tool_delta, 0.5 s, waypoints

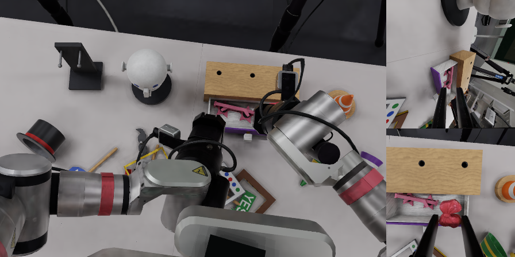R 189 862 237, 2 94 33, 100 1 -9, 40. L 46 842 215, 24 69 69, 6 -72 70, 15. Camera 934, 0 97 24, 100 0 0

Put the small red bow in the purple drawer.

R488501533500499501460 L500500500500500500501
